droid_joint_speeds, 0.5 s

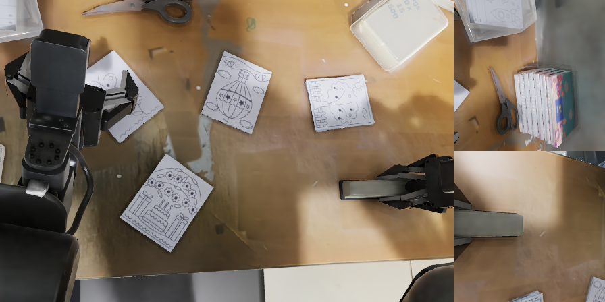R joints 41 -38 -22 -132 16 9 84, 203 -286 29, -1 50 -87, 100 0 -1, 31. L joints 21 12 11 -160 23 78 4, 363 225 132, 81 -12 -57, -15 -99 0, 107. Camera 147 200 706, 17 -27 -95, -4 -96 27

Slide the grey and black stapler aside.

[0.02, -0.06, 0.00, -0.02, -0.04, 0.05, -0.04, 0.37, 0.00, 0.00, 0.00, 0.00, 0.00, 0.00, 0.00, 0.00]
